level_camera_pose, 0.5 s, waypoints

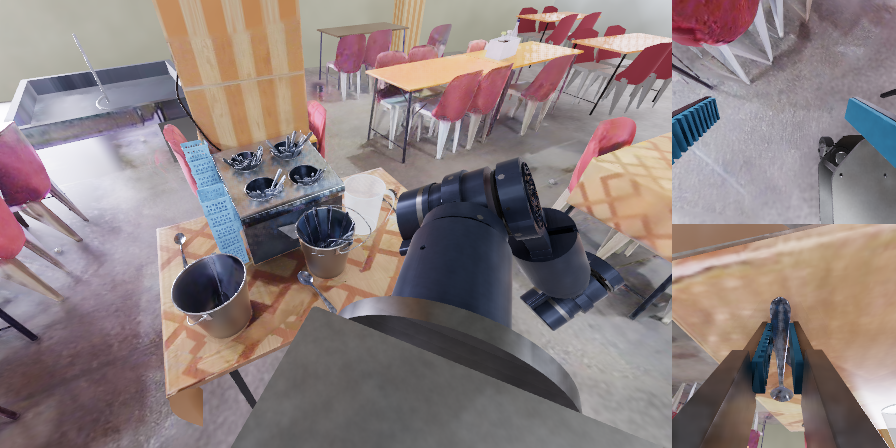R 409 748 692, -10 93 35, -96 0 -28, 13. L -412 730 -352, -48 85 22, 41 0 91, 92. Base. Head -66 42. Camera 765, 0 67 74, 100 1 0
R602687423490593535404500472013 L397682162452585522541500591092 B500500500 E500500

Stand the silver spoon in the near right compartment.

R601687422489593536404500472005 E501500
